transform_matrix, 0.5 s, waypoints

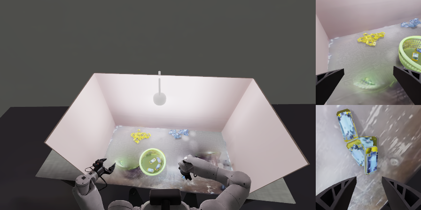R 317 -160 75, 0 -1 -100, -85 -52 0, 40. L 366 411 229, 76 -31 -56, -39 -92 -3, 90. Camera -52 13 1322, 68 2 -73, 1 -100 -2
right matrix: 0.519 -0.855 0.003 0.317 -0.855 -0.519 -0.006 -0.160 0.007 0.000 -1.000 0.075; gripper: 0.040
left matrix: 0.510 -0.393 0.765 0.366 -0.242 -0.919 -0.311 0.411 0.825 -0.027 -0.564 0.229; gripper: 0.090

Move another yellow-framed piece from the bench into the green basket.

right matrix: 0.485 -0.677 0.554 0.306 -0.840 -0.537 0.080 -0.173 0.243 -0.504 -0.829 0.041; gripper: 0.041
